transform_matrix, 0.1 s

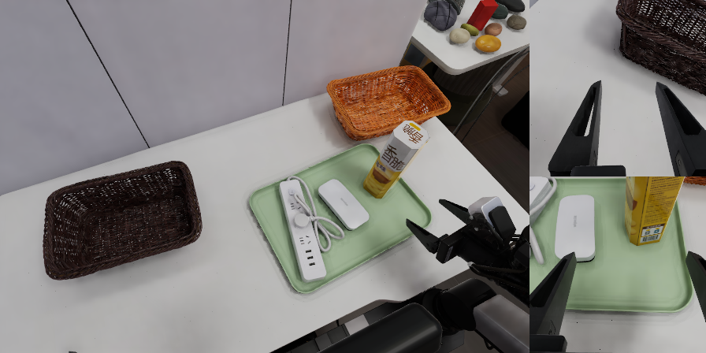R 172 -316 131, 92 9 -39, 9 -100 -1, 85. L 182 352 143, 95 13 -30, 22 -93 30, 42. Camera 80 68 666, 47 -20 -86, -39 -92 0
right matrix: 0.388 0.090 0.917 0.172 0.028 -0.996 0.086 -0.316 0.921 -0.007 -0.389 0.131; gripper: 0.085
left matrix: 0.238 0.218 0.947 0.182 0.346 -0.930 0.127 0.352 0.908 0.297 -0.296 0.143; gripper: 0.042

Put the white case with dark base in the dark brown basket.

right matrix: 0.475 0.095 0.875 0.186 0.046 -0.996 0.083 -0.315 0.879 0.001 -0.477 0.127; gripper: 0.084
left matrix: 0.276 0.307 0.911 0.204 0.450 -0.878 0.160 0.354 0.849 0.366 -0.381 0.145
